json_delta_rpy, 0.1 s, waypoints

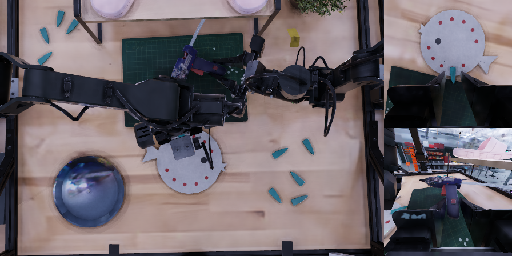R 63 -59 77, 32 92 -22, 95 -32 3, 26. L -80 24 47, -24 -8 -97, -27 96 -1, 27. Camera -115 -5 844, 6 0 -100, -2 -100 0

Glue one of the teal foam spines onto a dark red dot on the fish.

{"right": {"position": {"x": -0.3, "y": 0.0, "z": -0.6}, "rotation": {"roll": 0.2, "pitch": 0.1, "yaw": 0.3}, "grip": 0.00}, "left": {"position": {"x": 5.3, "y": 4.4, "z": 6.1}, "rotation": {"roll": -0.3, "pitch": -0.1, "yaw": 0.6}}}
